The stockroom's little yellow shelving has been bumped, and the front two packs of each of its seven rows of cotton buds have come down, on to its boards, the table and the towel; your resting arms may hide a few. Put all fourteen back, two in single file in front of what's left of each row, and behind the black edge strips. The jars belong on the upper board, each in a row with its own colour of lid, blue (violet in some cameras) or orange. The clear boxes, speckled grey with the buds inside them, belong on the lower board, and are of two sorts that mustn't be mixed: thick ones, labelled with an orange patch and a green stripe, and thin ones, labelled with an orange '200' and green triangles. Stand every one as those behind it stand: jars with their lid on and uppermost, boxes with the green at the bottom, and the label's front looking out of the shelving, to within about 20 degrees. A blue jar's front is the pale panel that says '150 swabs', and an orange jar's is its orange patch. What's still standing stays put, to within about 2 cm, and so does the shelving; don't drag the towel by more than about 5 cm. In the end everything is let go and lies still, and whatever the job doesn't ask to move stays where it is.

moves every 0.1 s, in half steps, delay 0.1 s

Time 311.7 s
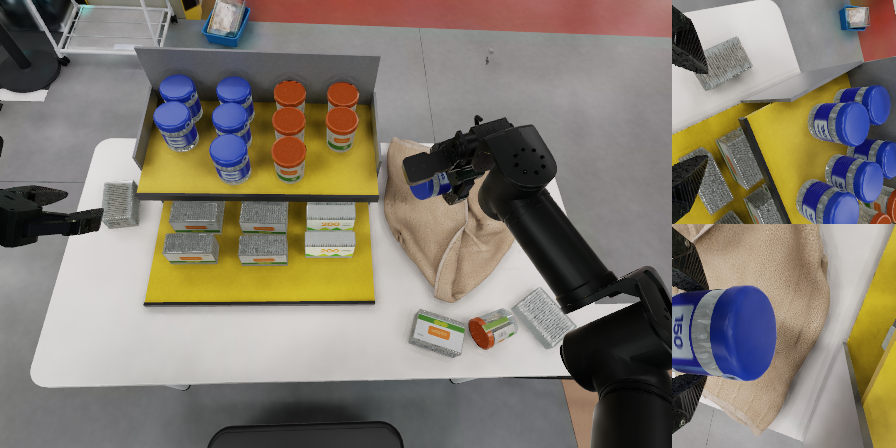C564 R566689372501595532469470590068e593624269 L402663336530575559591495459075e385637229

R453460488514502517490 L559498490505498486510
R440452485516502521490 L571500487504498482508
R459466490511500515490 L551500491503498486500
R459468488511500515490 L541498490503496488508
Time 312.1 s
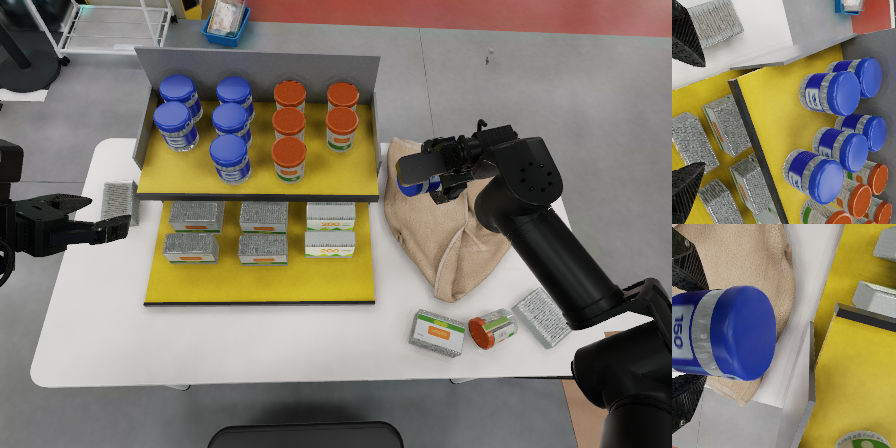C564 R558683370491592539473460588068e597627265 L413663335537571561591487460085e389642228

R450462485514502519490 L557498487505496486508
R436456482516502521490 L569500484504496482506
R459472488511502513490 L543498490503496488500
R459476486511502515490 L543498490501496488500
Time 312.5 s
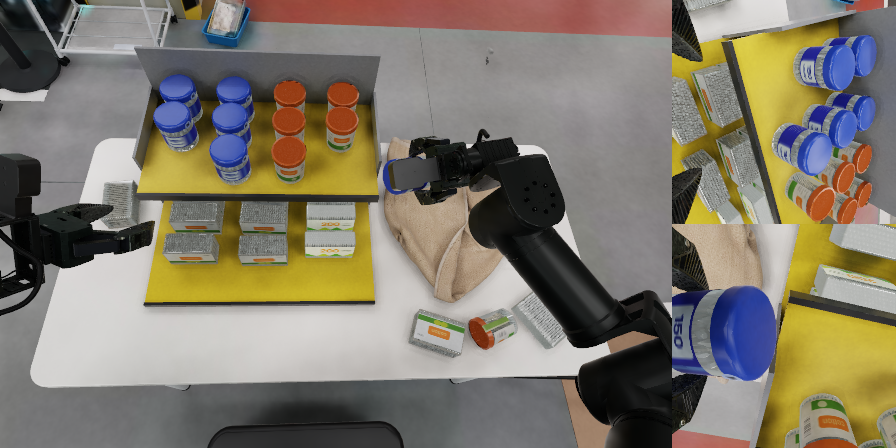C564 R547676367481586548480449584068e599631260 L425663332542564564590478462092e394647225

R448472483516504519490 L559494485503496486500e525524488
R436470476516502521490 L571496481502496482500
R458482484509500513490 L543498488501496488500
R456484484511500515490 L545496488501496488500
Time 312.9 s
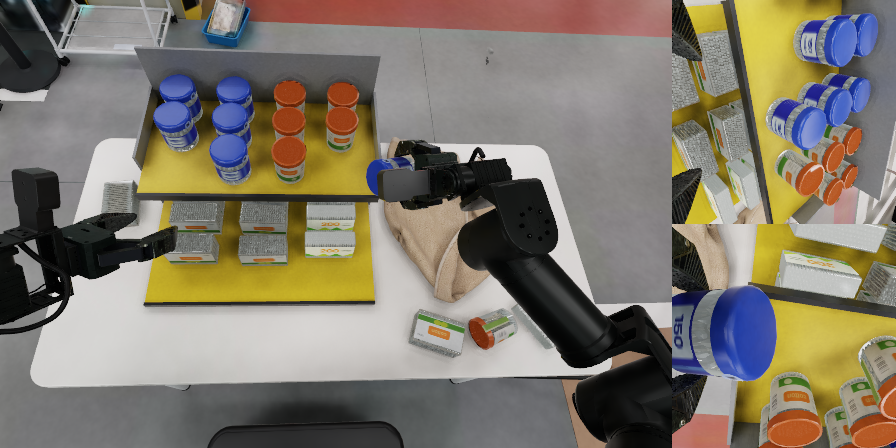C564 R538672364473579555488441580068e599635256 L436662329547560565588470464092e399651224

R446480483516504519490 L557490485501494486500e533524489
R431482472516502521490 L574490479500496482500e541528482
R454488482509502513490 L545498486499498490500
R456492482509502515490e480534474 L549496483499498490500
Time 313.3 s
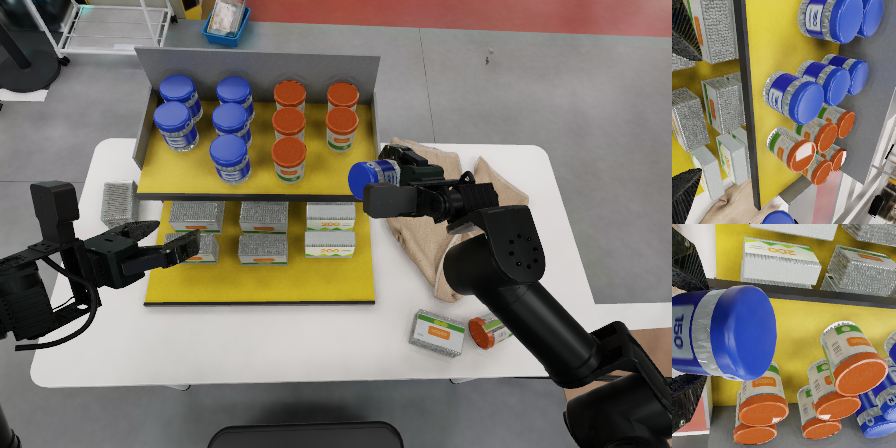C564 R527669360465570562497433574068e597641250 L447660326550554567586461467092e405656221

R446490479514504519490e475542464 L561488482499494486500e511510469
R429498468514504523490 L574486477500494482500e504506455
R454496480509502515490 L546504480497498492500
R454498476509502515490 L546500480497498492500
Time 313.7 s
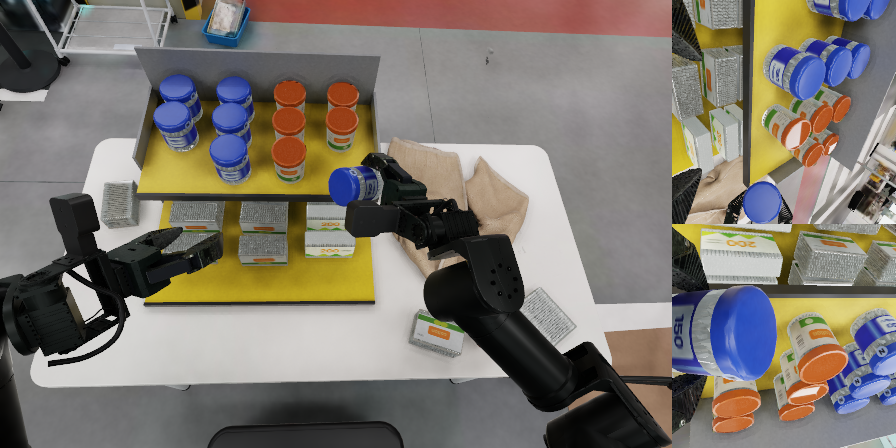C564 R517668356459559569507427568068e592648244 L458658323552550569583453471092e408658216

R443494475516504519490 L552488481499496488500e504502474
R428500462514504523490 L566486476499498486500e505504469
R430502462514504523490 L556494475497498490500
R430500462514504523490 L550490479497498490500
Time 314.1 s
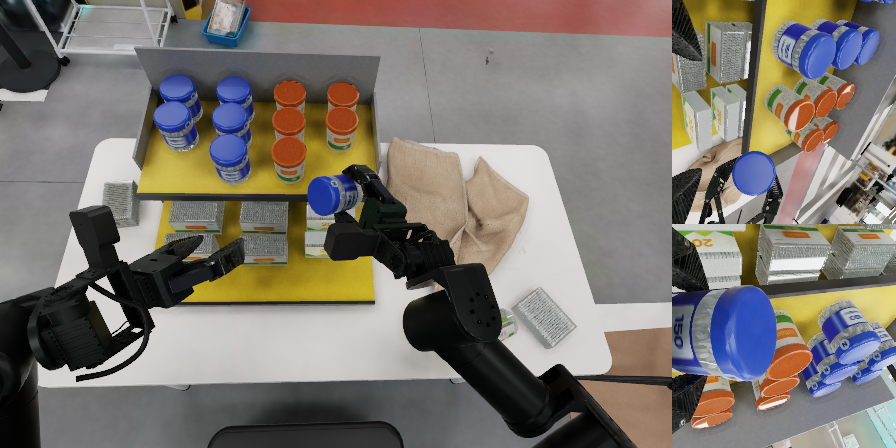C564 R507667352455547576519422559068e588654238 L466655320553547571581447474092e410659212

R428502458514504521490 L545490484497498490500
R453500472507502513490 L529494489499500494500
R455500472505502514490 L514498495e493498493
R458492478511506515490 L504498498e486494495
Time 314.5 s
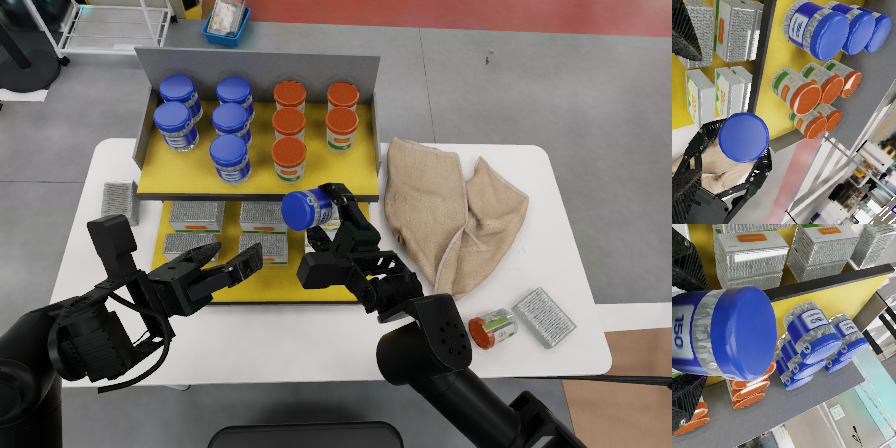C564 R496667346453534581531420551068e580659229 L473654318555545571578442476092e414661210

R449498469509502515490 L504500498
R462502475507502511490 L506500497
R479500488505502508490 L504500498
R481500490503502506490
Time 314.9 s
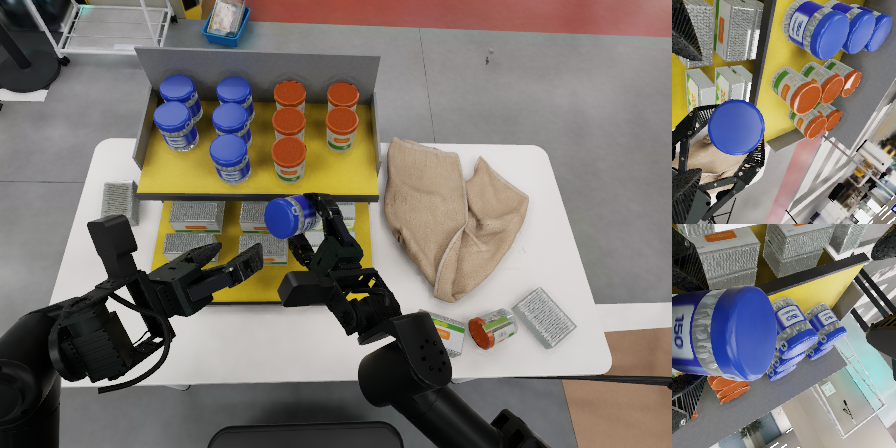C564 R489667342452525584538420546068e576661224 L473654318555545571578443476092e412660209

R483496490503502506490
R481498488503502506490
R485498491505502506490
R485496491505500506490e502500502
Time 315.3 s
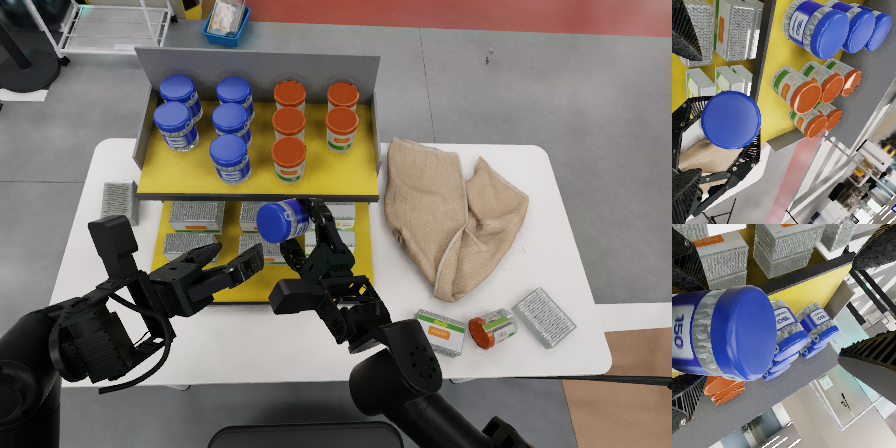C564 R486667340452522585542421544068e574662222 L473654318555545571578443476092e412660209

R485498491e505498506
R489496493504502504490
R492494497
R494498497
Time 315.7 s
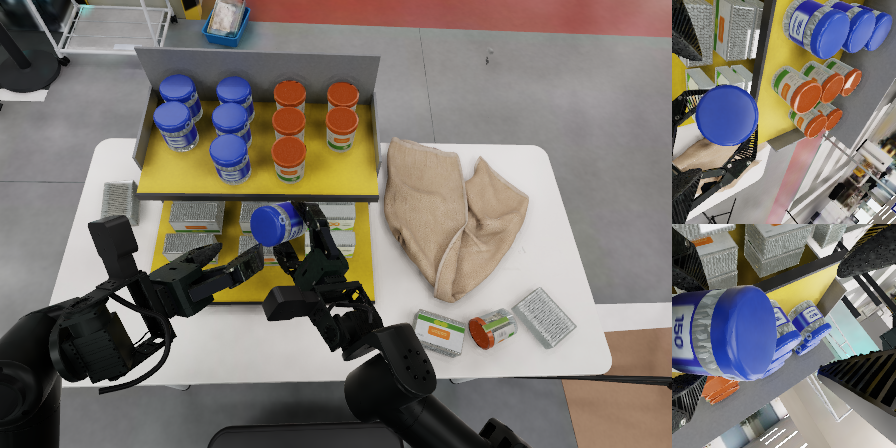C564 R483667338452519586544421542068e573662222 L473654318555545571578443476092e412660209

R498496498 Le490496499
R500496500 Le490496499
R500496500
R500494500
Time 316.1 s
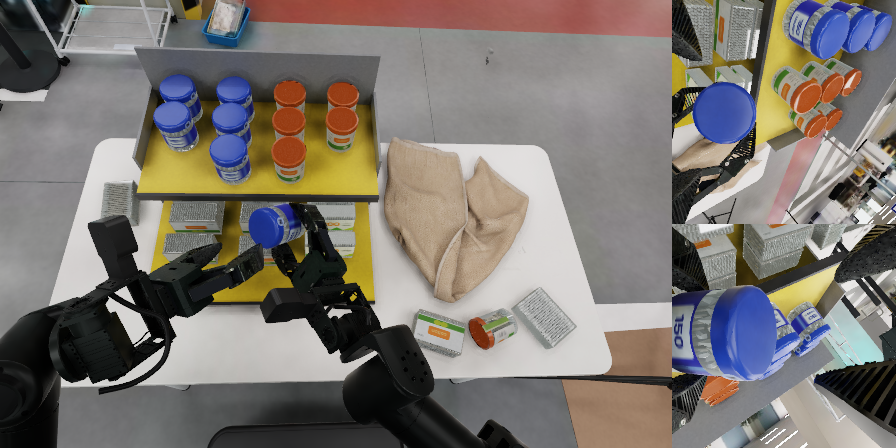C564 R483667338452519586545421542068e573663222 L473654318555545571578443476092e411660209

R500494500
R498496500
R498496500
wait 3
L509510513500498500500
L518520524502496500500
L529522531
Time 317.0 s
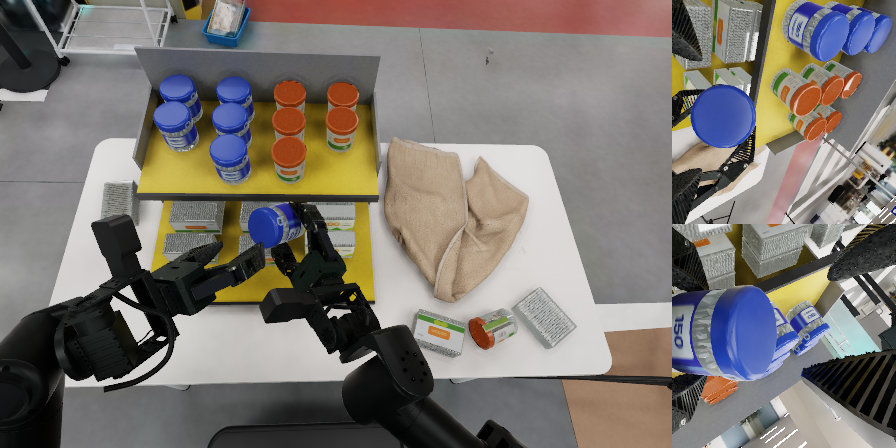C564 R482667338452518586545421542068e573663222 L474656319553545572579443477092e412660210

L531522531
L520512522e497500516
L518510518e491496515
L514514521
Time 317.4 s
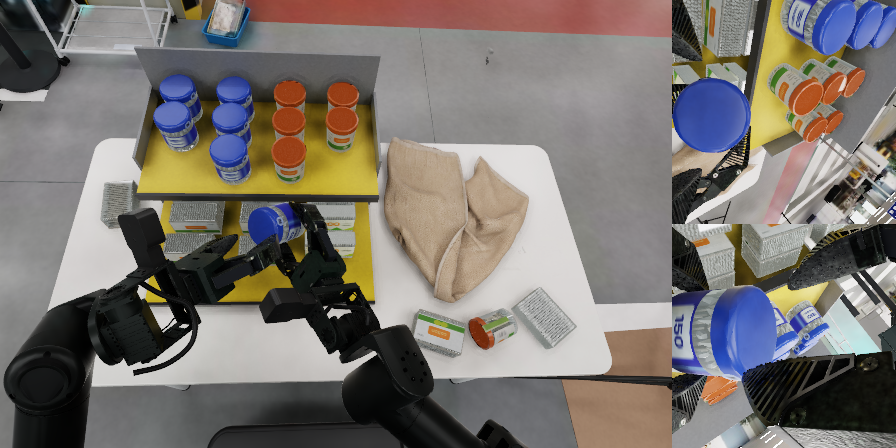C564 R482667338452518586545421542068e573663222 L479659325553544572579443477092e416662213

L516512521
L514508519
L511506515
L509506513e493496511
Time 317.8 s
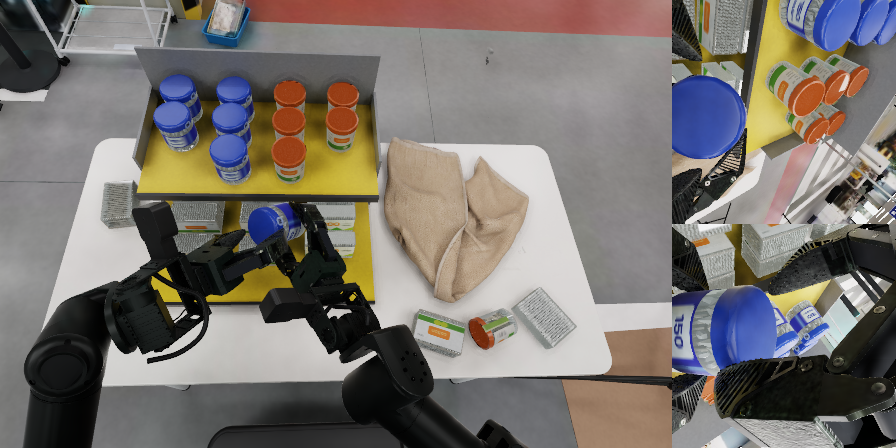C564 R482667338452518586545421542068e573663222 L481662328553544572579443477092e416662215

L507504511e489496509
L507508511
L509506511
L507504509500498500460
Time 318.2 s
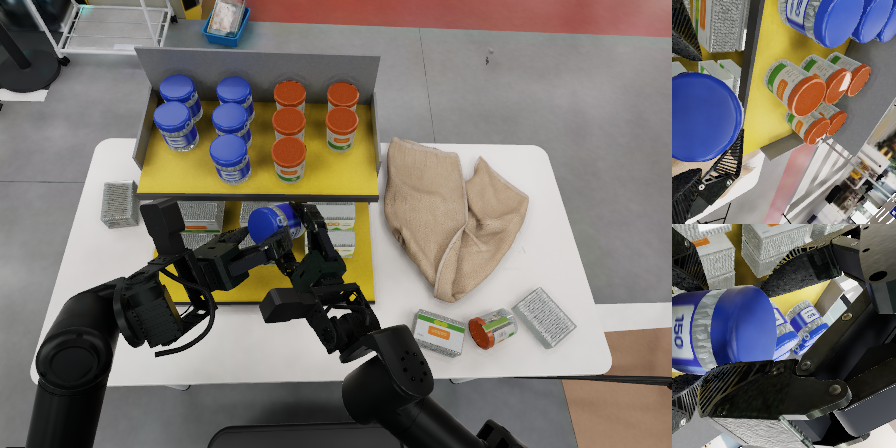C564 R482667338452518586545421542068e573663222 L483663330553544572579443477092e415661217

L505500506500498500460
L500500502500500500460e490496503
L500500502500500500460e488496503
L498502502500500500460
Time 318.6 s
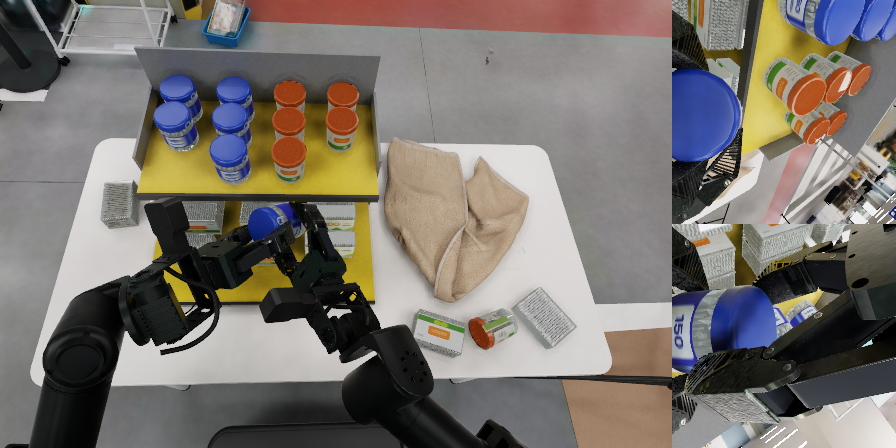C564 R483667338452518586545421542068e573663222 L484663331553544572579443477069e415661217

L498502502500500500460
L498500502500500500460
hold
R500500500500500500516
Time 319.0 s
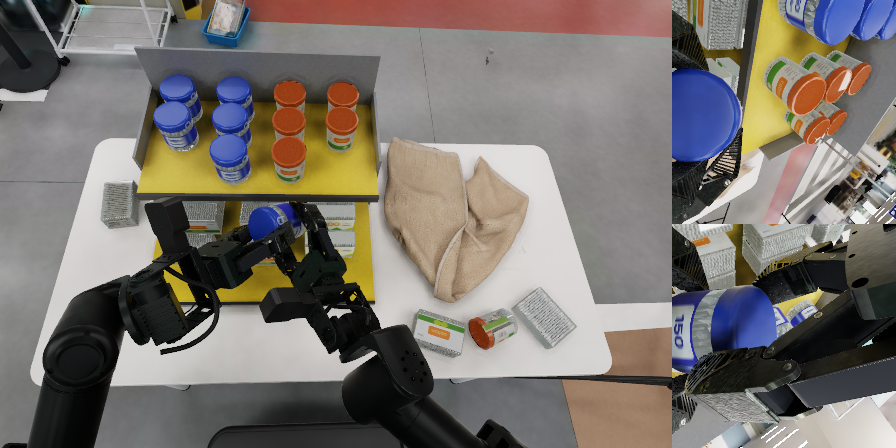C564 R483667338452518586545421542068e573663222 L484663331553544572579443477069e415661217

R500500498500500500516
R500500498500500500515
R502502500500500500507
R502504500
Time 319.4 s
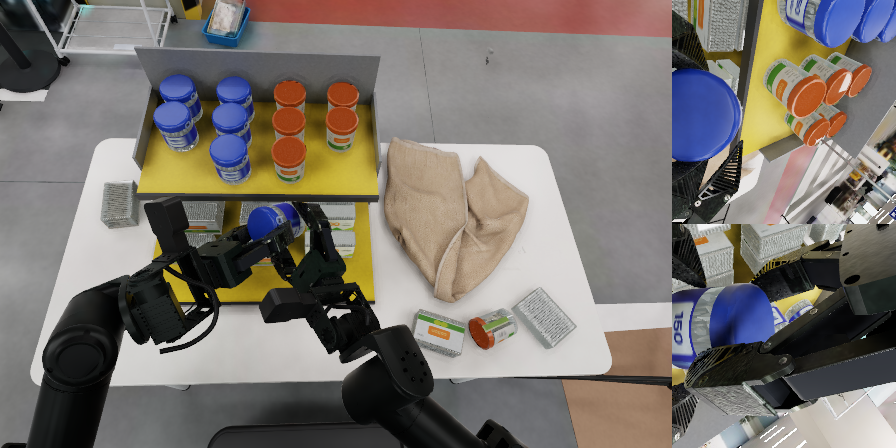C564 R482666338452518586545421541083e573663222 L483663331553544572579443477069e414661217

R502504500
R502506502
R502504502
R511500485
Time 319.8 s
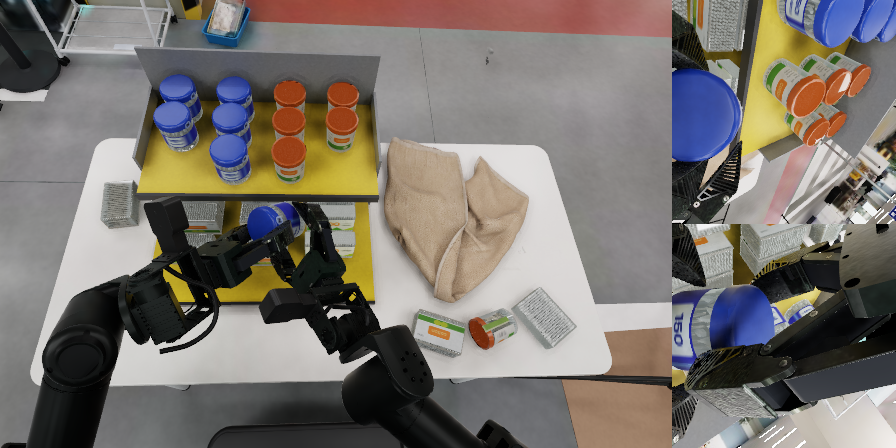C564 R482667338452518586545421542083e574663221 L483663331553544572579443477069e414661217

R519494468
R534488455498502500500
R546486450496502502500
R560486470492506505500 L490502505500504504490
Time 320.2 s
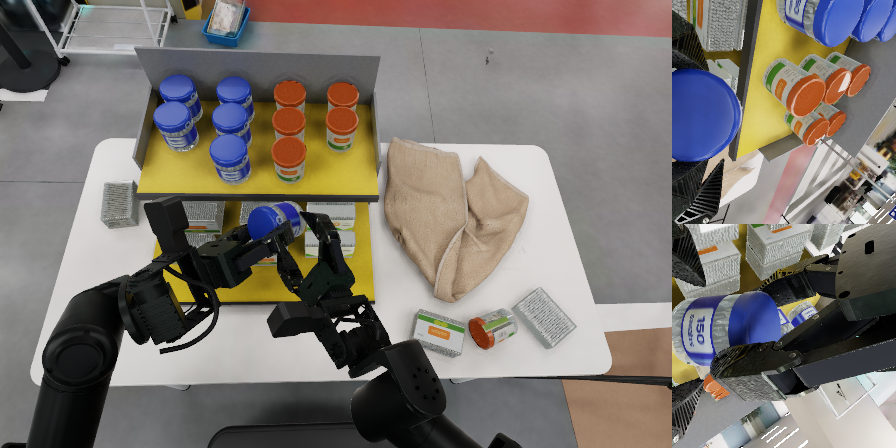C564 R487665331452518586545421542083e577662216 L483663331553544572579443477069e414661218

R572490491487512507500 L481504510501508506490
R566486502489512509500 L473504515501508508490
R563486510489512509500 L463506517499510510490
R570492520487514509500 L459506518499512510490
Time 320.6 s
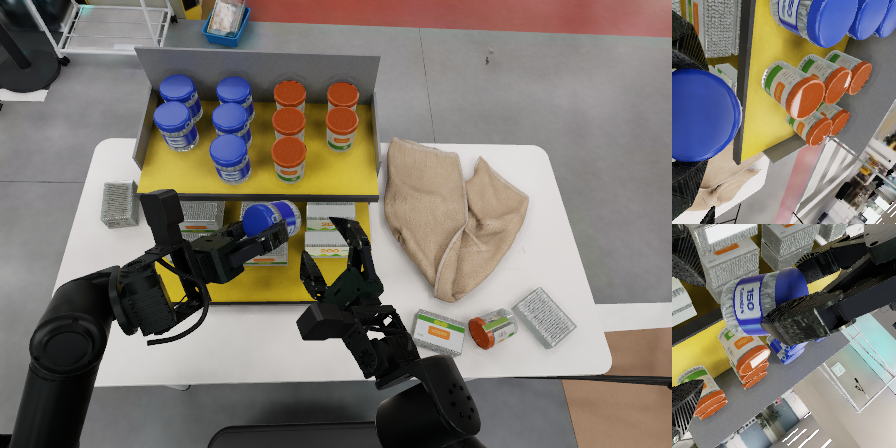C564 R501663329458524587553429545083e582660210 L480664332556547568579447471069e409658222

R571486526487514511500 L452504525501512512490
R571488528487514511500 L448504523499516514490
R571486530487514511500 L440504526499516516490
R569488528487514511500 L440502528499516516490
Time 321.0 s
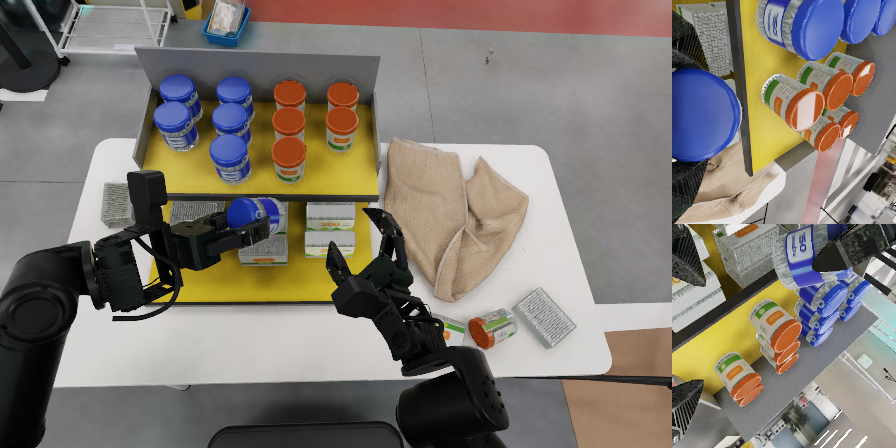C564 R515662334464531588562438547083e583660209 L471665336560552561580454461069e400650230

R569486528489514511500 L442502523498516518490
R571486530489514511500 L440500524496518520490
R569486530489514511500 L440496524496516518490e450428547
R569484530489514513500 L434492524494516521490e450416549
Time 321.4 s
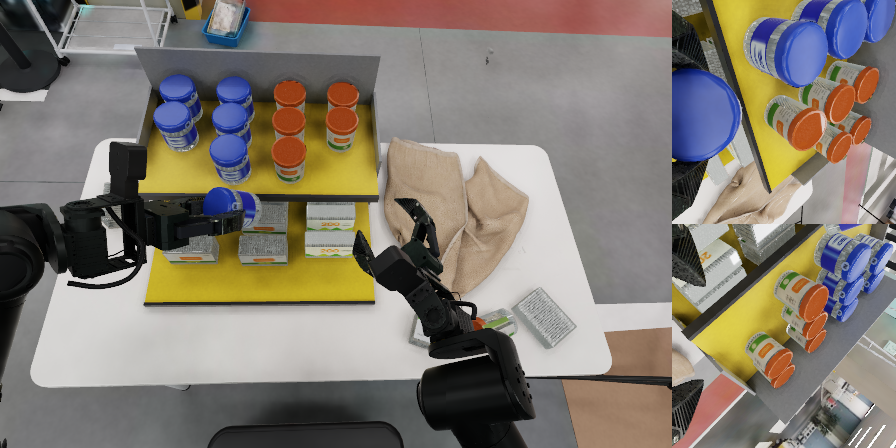C564 R527662339469536588570446547083e582660210 L461665339560560553579462453069e392641238

R569486530489514513500 L428494523492518525490
R554488523495512509500 L442490521496514520490
R546490520495510507500 L446486523494514521490
R546496518491510509500e506498522 L440492524490516527490e487414551
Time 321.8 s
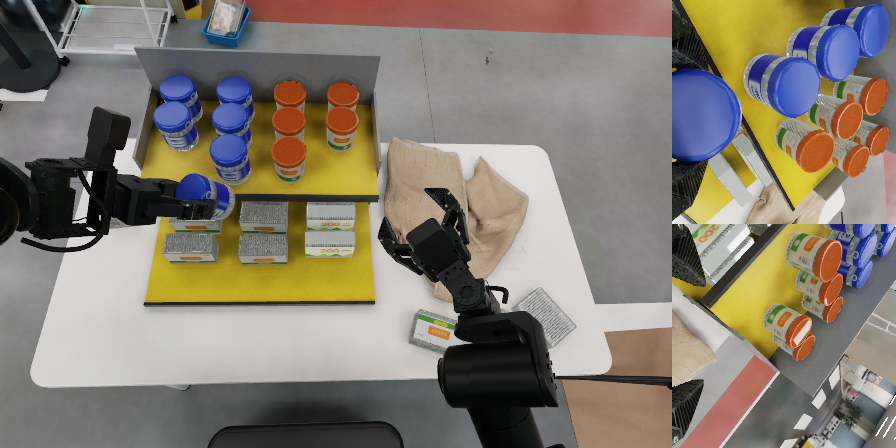C564 R539660343473540588577455544083e580661214 L449664343557571542578471445069e386626247

R538492517497508506500 L450486527496510520490e487426537
R519494508 L453488534496508522490
L450496541491512529490
L469488535494508521490
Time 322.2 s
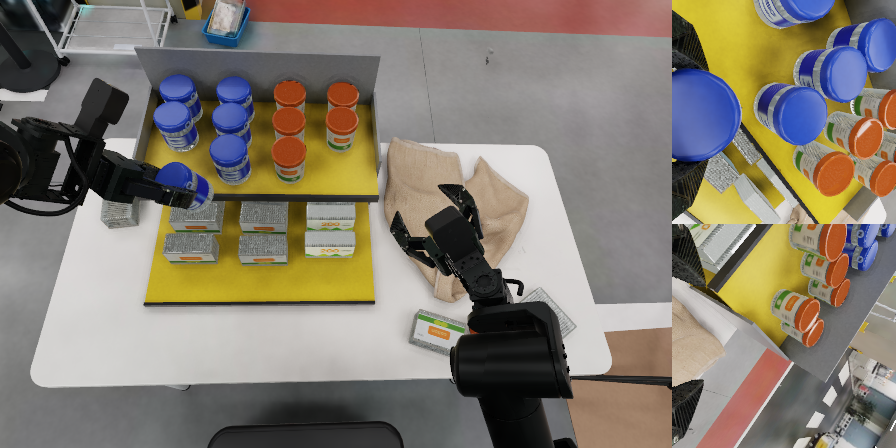C564 R544659345475542588581458542083e581661216 L439664348547581533577481439069e385613256

L475490536494506521490
L469502537490508525490e535440551
L475498536492506523490e534442545
Re511496505 L473496533496504520490
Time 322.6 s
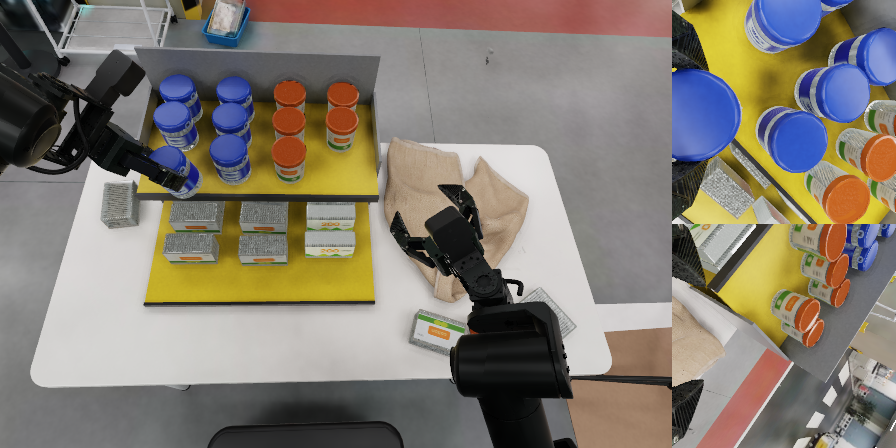C564 R544660345475542588581458542083e581661216 L434663355536590526575489435069e391602266

Re511496505 L478498528496504518490
L484500524495504516490
L486500519495502513490
R498496500 L489500513497500508490
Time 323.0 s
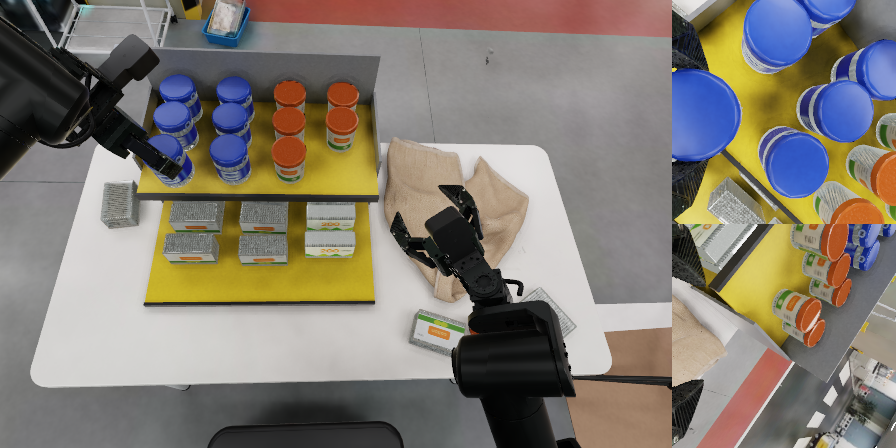C564 R545660345476542588581458542083e582660216 L430662360525594521574495432069e398595272

L489500511499500508490
L489500511497502508490
L489500513497502508490e524476516
L489500515497502510490
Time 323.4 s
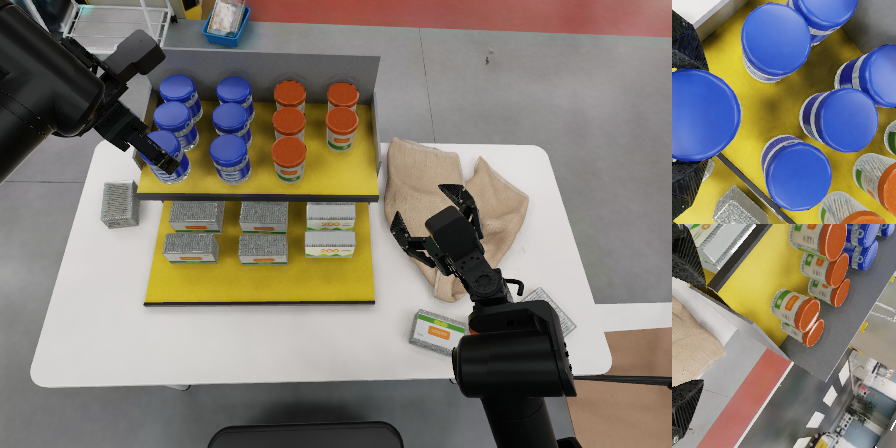C564 R544659345475542588581459542083e582660217 L429663362522596519573497432069e401593275

L487498513499500510490
L495498507
L496500502
L494500501
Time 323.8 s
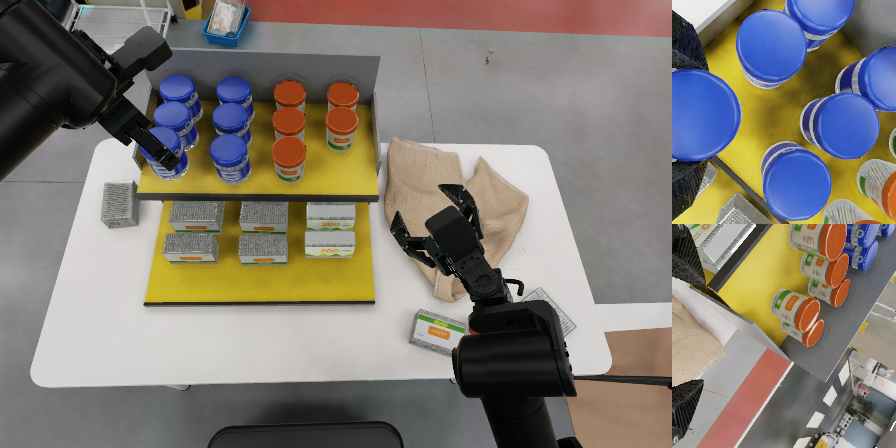C564 R544659345475542588581459542083e582660217 L428662364518597518572500431069e404591277

L496500500
L496500500
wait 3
L498508504504502498490
L499516506507506493490
L500526504505506493490
L502528504502504496490
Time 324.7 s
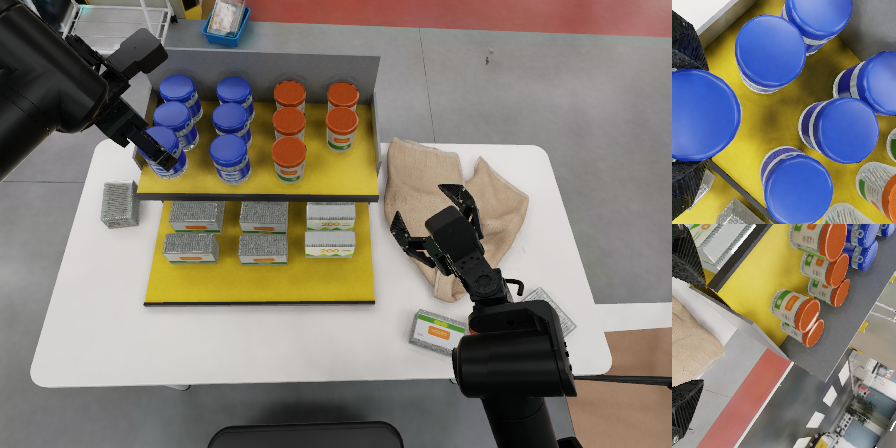C564 R544659345475542588581459542083e582660217 L426664365519596521571501430069e402592276

L506522503
L502516504
L505514506
L505516506
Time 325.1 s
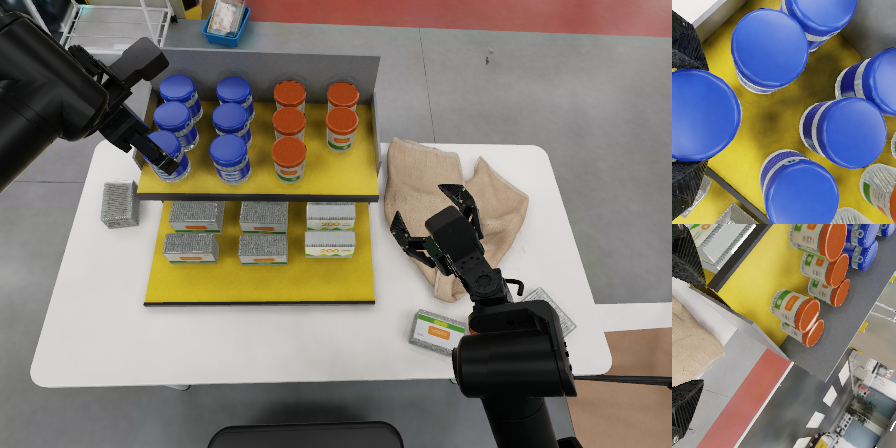C564 R544659345475542588581459542083e582660217 L427668366521595522570501429069e402594275

L502514502
L502512500
L502512502
L502510502502502500514
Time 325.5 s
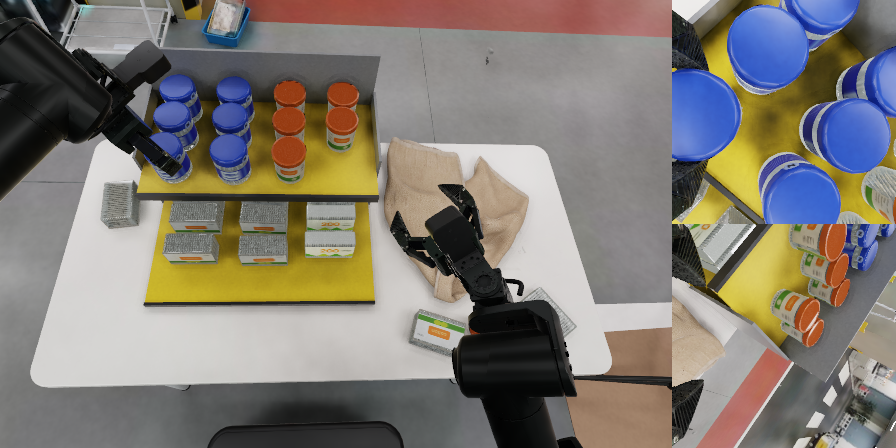C564 R544659345475542588581459542083e582660217 L427670367521595522570501429069e403595276

L502506502502502500511
L502502500500500498510
L504502500
L504502498
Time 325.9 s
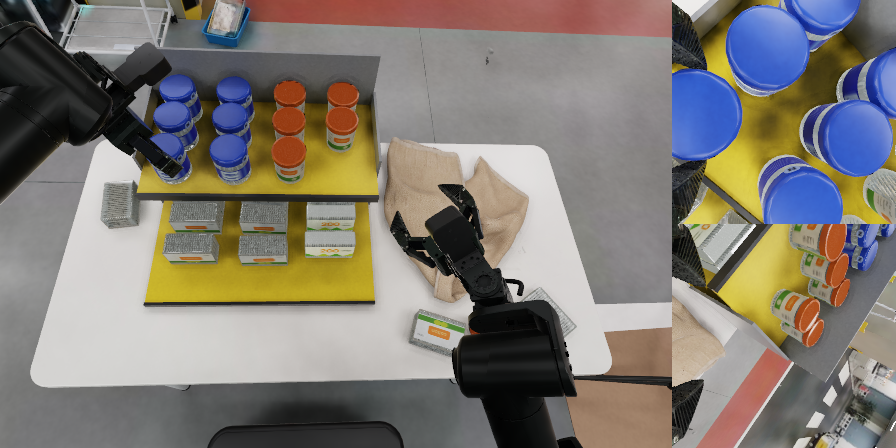C564 R544659345475542588581459542083e582660217 L426671367521595522570501429079e403596276

L506502497
L504502498
hold
hold
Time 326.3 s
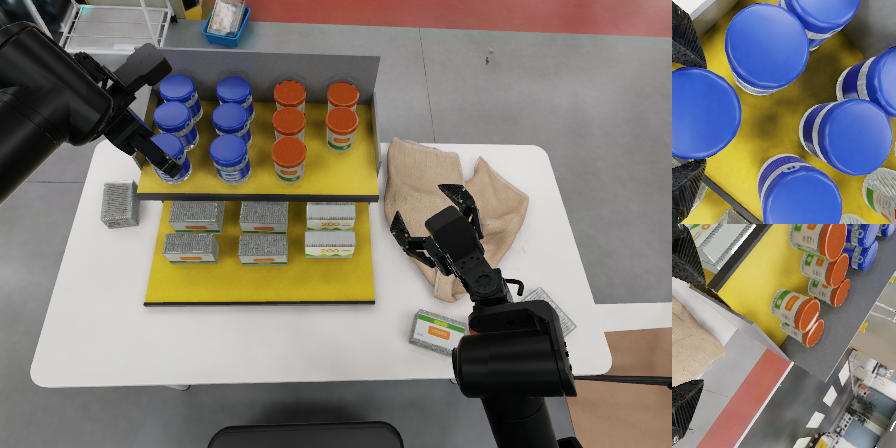C564 R544659345475542588581459542083e582660217 L427671367521595522570501429080e403596276

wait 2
L496480496
L491460491
L481436488
L476426484504498500500
L460454480514486495505
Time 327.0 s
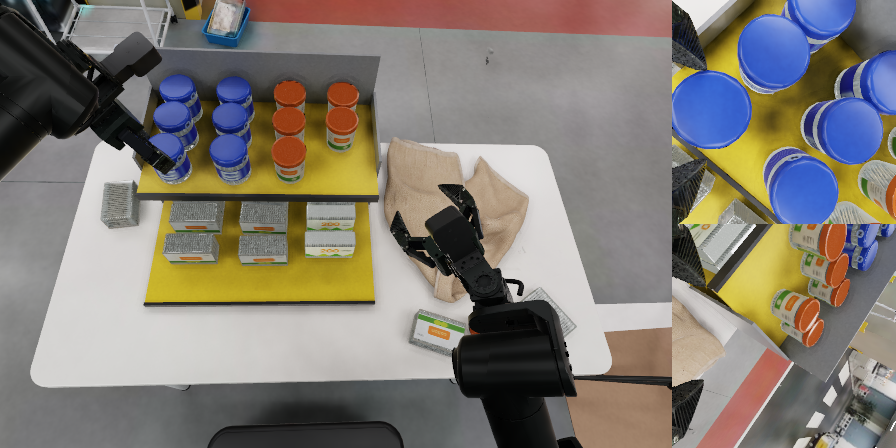C564 R544659345475542588581459542083e582660217 L425663364522595522570500429080e399593273

L445488475521476490505
L441528469521474488508
L451546472521476490506
L468540481513484493500
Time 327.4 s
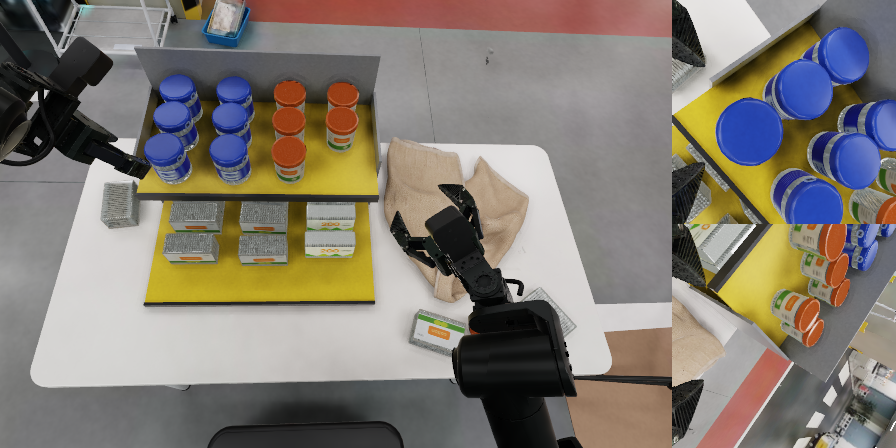C564 R544659345475542588581459542083e582660217 L415662360523589539581505441086e386598261

L468544481511482493505
L464548483517478492500
L464548477512482495500
L468550475512482495500
